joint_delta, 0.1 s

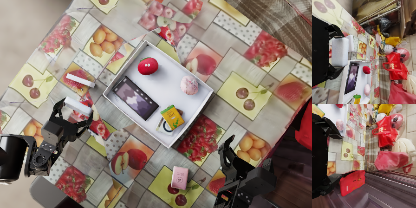R joints 15 -8 1 -124 -5 51 5, 471 -227 204, 83 11 -55, 14 -99 1, 107. L joints 20 47 -64 -102 36 -27 68, 223 227 82, 82 24 -51, 25 -97 -6, 85. Camera 372 33 937, 2 1 -100, 65 -76 0

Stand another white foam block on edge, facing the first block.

L538427521652401365506488
